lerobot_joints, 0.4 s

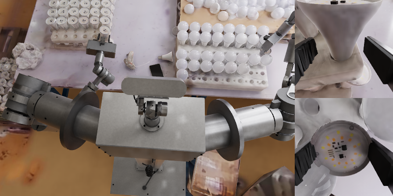R joints 146 -38 -98 -62 32 120 -52, 566 -661 142, 0 1 -100, 70 -71 0, 60. L joints 79 92 -69 -89 54 53 -41, 597 328 149, 94 5 -34, -1 -98 -18, 56. Camera -249 4 1370, 35 2 -94, 6 -100 0
{"right_j1.pos": 145.9, "right_j2.pos": -37.8, "right_j3.pos": -97.7, "right_j4.pos": -62.0, "right_j5.pos": 31.5, "right_j6.pos": 119.9, "right_j7.pos": -52.2, "right_grip.pos": 62, "left_j1.pos": 78.8, "left_j2.pos": 92.4, "left_j3.pos": -69.5, "left_j4.pos": -89.0, "left_j5.pos": 54.3, "left_j6.pos": 52.9, "left_j7.pos": -40.6, "left_grip.pos": 58}

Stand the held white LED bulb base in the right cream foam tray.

{"right_j1.pos": 145.4, "right_j2.pos": -37.8, "right_j3.pos": -97.5, "right_j4.pos": -62.0, "right_j5.pos": 31.7, "right_j6.pos": 119.5, "right_j7.pos": -52.1, "right_grip.pos": 57, "left_j1.pos": 76.4, "left_j2.pos": 91.9, "left_j3.pos": -70.2, "left_j4.pos": -85.7, "left_j5.pos": 53.5, "left_j6.pos": 51.7, "left_j7.pos": -41.6, "left_grip.pos": 58}
